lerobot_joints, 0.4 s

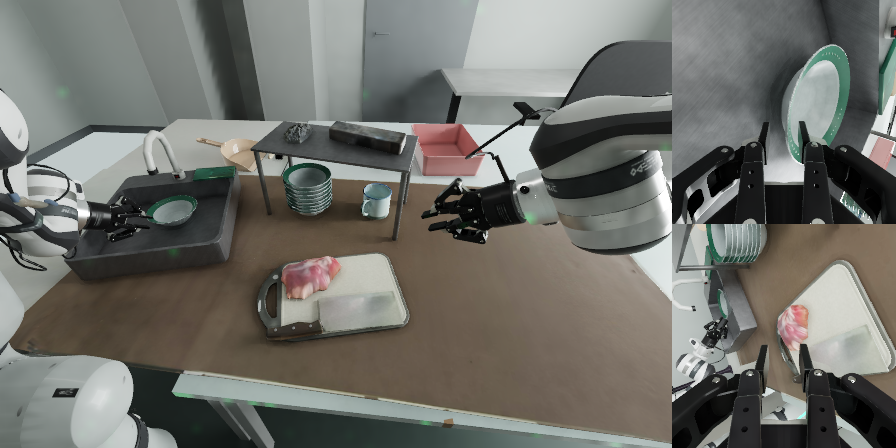R joints 9 -34 16 -155 79 141 -6, 402 -129 239, 34 72 -60, -26 -55 -80, 30. L joints 5 11 30 -130 -81 132 34, 532 682 62, 67 -31 -68, 62 -27 74, 30. Camera -73 3 623, 75 11 -65, 12 -99 -2
{"right_j1.pos": 8.7, "right_j2.pos": -34.4, "right_j3.pos": 16.4, "right_j4.pos": -155.0, "right_j5.pos": 79.1, "right_j6.pos": 141.5, "right_j7.pos": -6.0, "right_grip.pos": 34, "left_j1.pos": 5.0, "left_j2.pos": 11.3, "left_j3.pos": 29.6, "left_j4.pos": -129.9, "left_j5.pos": -80.8, "left_j6.pos": 132.3, "left_j7.pos": 33.9, "left_grip.pos": 35}

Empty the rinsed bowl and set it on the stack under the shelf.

{"right_j1.pos": 8.7, "right_j2.pos": -34.4, "right_j3.pos": 16.4, "right_j4.pos": -155.0, "right_j5.pos": 79.2, "right_j6.pos": 141.5, "right_j7.pos": -6.0, "right_grip.pos": 35, "left_j1.pos": 5.6, "left_j2.pos": 13.3, "left_j3.pos": 29.3, "left_j4.pos": -129.7, "left_j5.pos": -86.5, "left_j6.pos": 129.7, "left_j7.pos": 39.0, "left_grip.pos": 35}
